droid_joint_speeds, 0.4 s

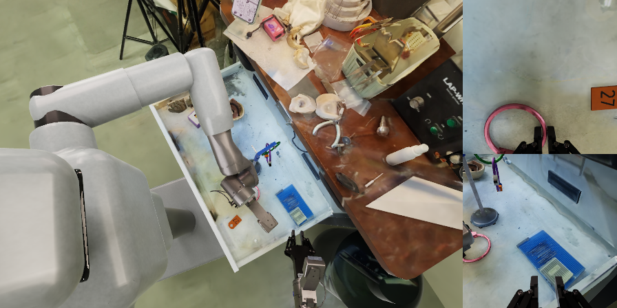R joints 15 61 -42 -88 37 -3 41, 425 -187 109, 37 79 -50, 91 -42 0, 20. L joints -77 10 119 -93 -106 49 29, 306 -17 11, 5 -10 -99, -93 -37 -1, 6. Camera 244 -56 924, 8 23 -97, 94 -34 0

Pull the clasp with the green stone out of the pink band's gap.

[0.00, 0.00, 0.00, 0.00, 0.00, 0.00, 0.00, 0.71, -0.06, 0.03, -0.04, -0.08, -0.09, 0.04, 0.06, 1.00]
